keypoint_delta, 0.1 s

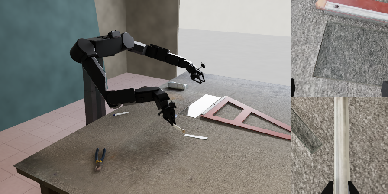R 162 728 1544, 40 76 -52, -88 15 -46, 13. L 444 672 2197, 61 68 -42, -46 -13 -88, 86. Camera 791, 0 34 94, 100 0 0

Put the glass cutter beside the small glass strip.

R499491456504500510529496517 L500500500502500504498499496
